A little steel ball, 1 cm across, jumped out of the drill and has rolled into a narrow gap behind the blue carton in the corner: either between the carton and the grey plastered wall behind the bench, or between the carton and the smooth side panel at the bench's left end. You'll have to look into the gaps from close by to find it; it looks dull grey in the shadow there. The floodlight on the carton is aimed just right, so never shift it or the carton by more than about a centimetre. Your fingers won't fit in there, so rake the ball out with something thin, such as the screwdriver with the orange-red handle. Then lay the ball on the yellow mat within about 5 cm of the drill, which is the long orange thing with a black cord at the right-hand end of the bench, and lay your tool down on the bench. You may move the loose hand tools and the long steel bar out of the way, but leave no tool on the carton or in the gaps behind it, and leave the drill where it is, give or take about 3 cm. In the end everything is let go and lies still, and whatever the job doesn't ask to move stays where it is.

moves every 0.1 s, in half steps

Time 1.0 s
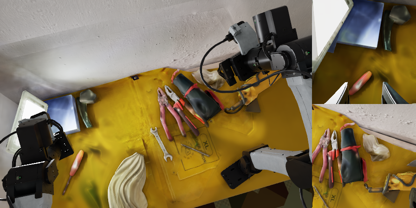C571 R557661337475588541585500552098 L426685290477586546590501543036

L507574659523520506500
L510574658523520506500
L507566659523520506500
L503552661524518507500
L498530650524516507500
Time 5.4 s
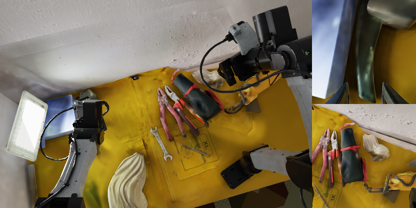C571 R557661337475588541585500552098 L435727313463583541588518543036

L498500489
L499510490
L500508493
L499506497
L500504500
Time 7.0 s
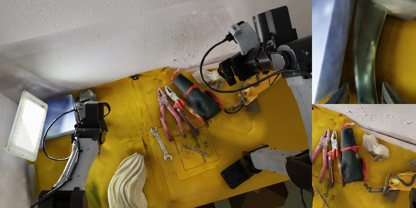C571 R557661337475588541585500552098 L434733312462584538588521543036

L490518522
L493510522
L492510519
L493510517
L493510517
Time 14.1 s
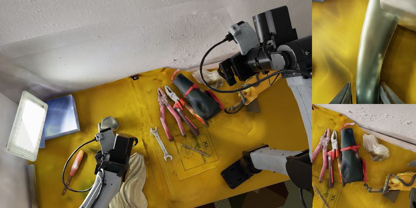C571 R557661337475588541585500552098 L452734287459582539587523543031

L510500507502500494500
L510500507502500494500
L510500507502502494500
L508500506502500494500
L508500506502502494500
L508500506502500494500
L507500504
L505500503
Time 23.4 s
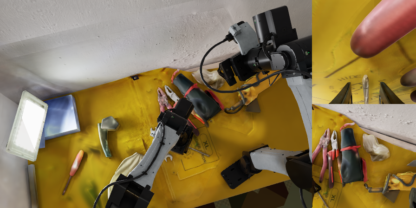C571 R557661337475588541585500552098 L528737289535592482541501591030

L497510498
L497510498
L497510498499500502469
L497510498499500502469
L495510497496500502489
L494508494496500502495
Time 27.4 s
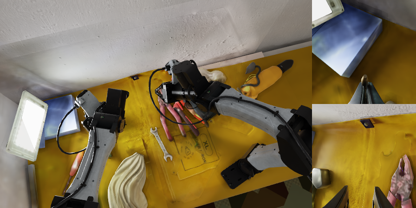C571 R501710336435568534576554537026 L437710315435567535561520576005

R342522553498506561500 L370370608566516556495
R356512550497504555500 L372372612567514554495
R381490545499502548500 L383376607566512549495
R397472539504500544500 L392384601563510547495
R426464525506498535500 L393396578554500541495
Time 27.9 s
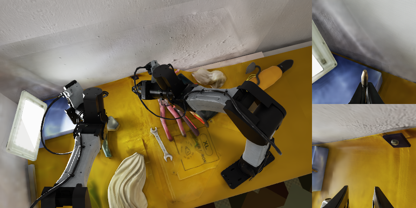C571 R481720343423555533563571530026 L421710331430544557569520570005

R447468515504498527500 L394400554547494534495
R463472509504498519500 L404394532542490528495
R471476507503496514500 L412390521538486523495
R476480503502496511500 L417386509537482520495
R479484503503496509500 L418386503534480518495
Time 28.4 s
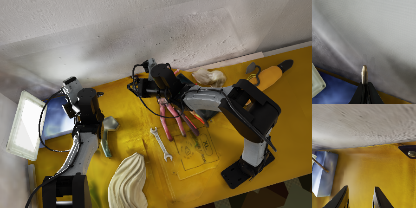C571 R478718345420549533559575531026 L418712337431536564572521566005

R482486502504498508500 L419386499533478515495
R482488502503498507500 L420388497533478515495
R484488502503498507500 L420388497533478515495
R489490502 L420388497533478515495
R494496501 L420388497533478515495
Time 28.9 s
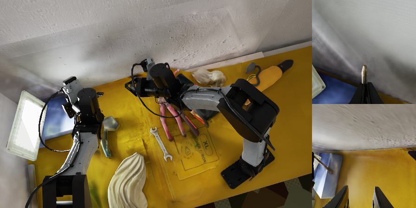C571 R476717345418546533556576532026 L418712337432535564572521566005

L420388497533478515495
L420388497533478515495
L421388496533478515495
L421388496532478514495
L431394495530480513495
L440402496528480512495
L464418496522484510495
L489434495519488508495
L511444491511490505495
L535452487506494502495
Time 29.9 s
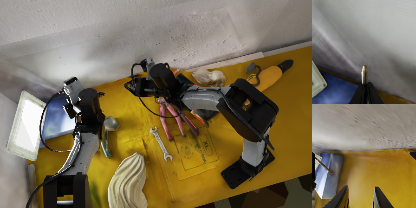C571 R475717345418546533556577532026 L418713336430536562571523567005

L544430481504498498495
L549398477506502494495
L541358467509502489495
L531324458512502486495
L524338439509504479495
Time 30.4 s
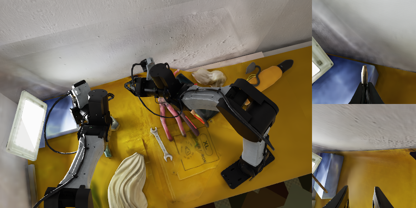C571 R475717345418546533556577532026 L426707328433546558573529562005

L524376420499508473495
L527422402488512468495
L529452392482514466495
L531460389481516463495
L533458390482516462495
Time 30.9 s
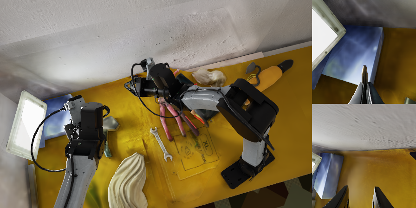C571 R475717345418546533556577532026 L431703307447568550582527550005

L531462393482516462495
L529470392482514462495
L532494387482514462495
L534512384481514461495
L536526385482516462495
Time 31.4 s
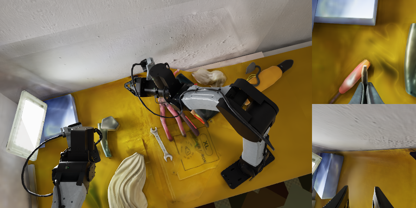C571 R475717345418546533556577532026 L436710281467589532590519538005

L536528392484516463495
L537532402486518464495
L537536409489518466495
L534546431496514471495
L531554451502512475495
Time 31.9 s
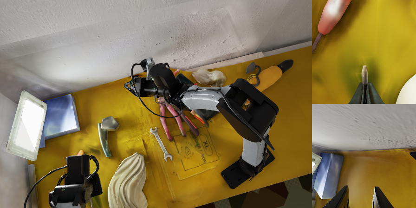C571 R475717345418546533556577532026 L441727254488599510595509529005

L522544486514510483495
L514534514522506488495
L508510542529504493495
L503496553529504496495
L501486553528502497495
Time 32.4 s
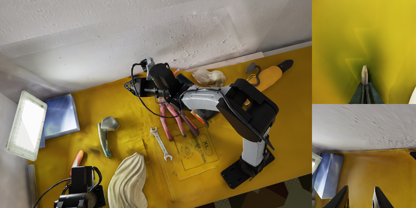C571 R475717345418546533556577532026 L444737247493600505596505526005

L500486550527502499495
L500486550527502499495
L500484550528502497495
L500484550526502498495
L500484550526502498495
L500484550526502498495
L500484550526502498495
L501480549526502498525
L501474549526502498525
L499468548521502497518
L500462543517502497500
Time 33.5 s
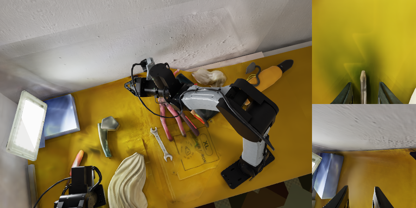C571 R475717345418546533556577532026 L444737248494600507596504526028

L497450541507500493500
L492440540497500491500
L493434536486500488500
L496436524477502487500
L501440510471502486500
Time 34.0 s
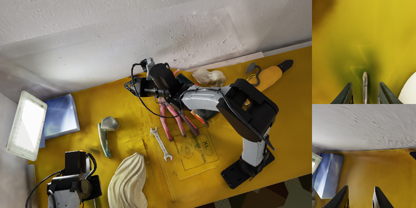C571 R475717345418546533556577532026 L442731252498600494596503526028

L503444502468502483500
L504448498468500483500
L505448496469500484500
L505454496477500487500
L507456497485500490500
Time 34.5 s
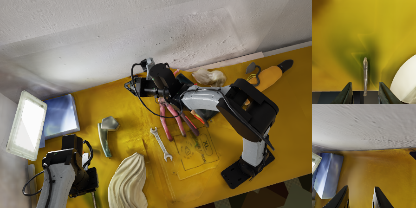C571 R475717345418546533556577532026 L442727252505595470597503525028

L506462499496500492500
L504468505503500495500
L502472511508498496500
L502474516509498497500
L499474519511498498500
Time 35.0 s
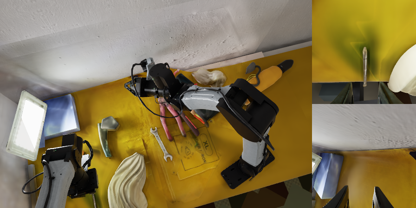C571 R475717345418546533556577532026 L443725250507593465597502525028

L501478517511500498500
L499482512508500498500
L500486507507500500500
L499488504507500500500
L499494504
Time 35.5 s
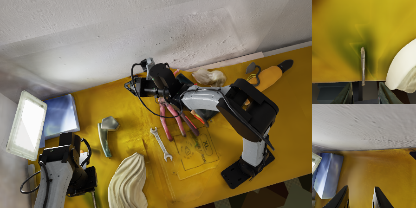C571 R475717345418546533556577532026 L443722252508595469597500526028

hold
hold
hold
hold
hold
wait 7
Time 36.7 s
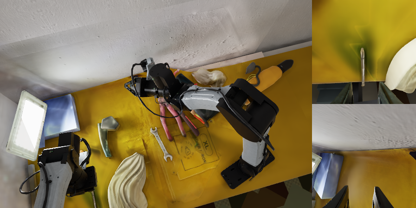C571 R475717345418546533556577532026 L443722252508595470597500526028

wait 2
L501506496496500499500
L500510493
L501516488493500500500
L502522487493500500500
L502526487491502499500
L501526488493502500500
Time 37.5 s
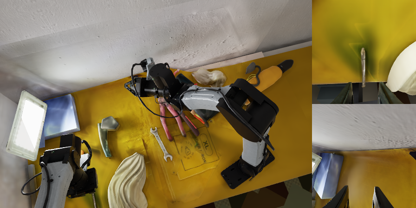C571 R475717345418546533556577532026 L443725250508594467597500525028

L501526491493502500500
L501526491493502500500
L499526490493502500500
L501526488492502502500
L501526488492502502500
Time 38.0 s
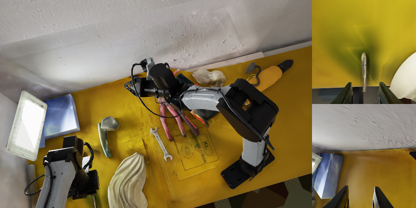C571 R475717345418546533556577532026 L443729249509593463597500525028

L501526488492502502500
L502526489493502500500
L502524489493502500500
L500522493
L501522496
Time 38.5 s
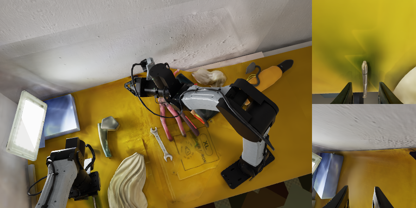C571 R475717345418546533556577532026 L443733247509591461597501525028

L501520496
L501520496
L501520496
L499522497
L499520497
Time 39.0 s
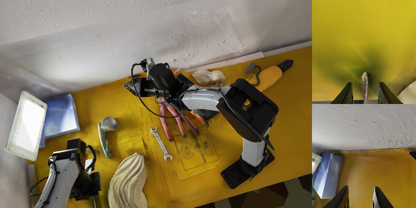C571 R475717345418546533556577532026 L443736247509591461597501525028

L499518497
L501512496
L501510496
L501510496
L501510496
L501510496
L501510496
L501510496
L501510496
L501510496497502501471
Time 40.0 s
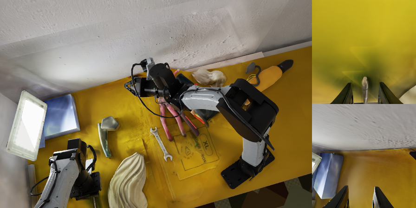C571 R475717345418546533556577532026 L443737247510591461597501525019

L501510496497502501471
L499510497498502503489
L498510496498502503495
L498510496498502503495
L498510496498502503495
L498510496
L498510496
L498510496
L498510496
L498510496
L498510496
L498510496
L498510496
L498498496
L499488497
L498464499501500506495
L498440503504500508495
L496414509513498513495
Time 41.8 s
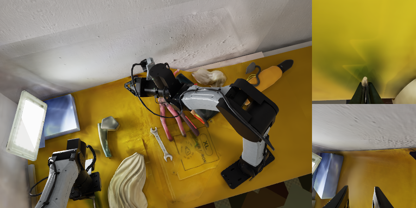C571 R475717345418546533556577532026 L443734248509592462597501525005

L495396518521496519495
L493398522530492527495
L493406524534490532495
L491414528539488536495
L488418533540486537495
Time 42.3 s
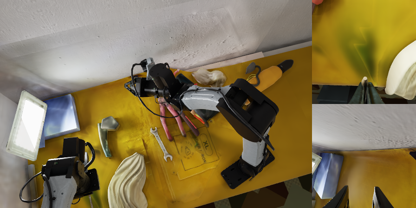C571 R475717345418546533556577532026 L443717253496599484595509529005

L483420539544484539495
L482422548548482539495
L476424561554482541495
L474424572557482541495
L470426581559482542495
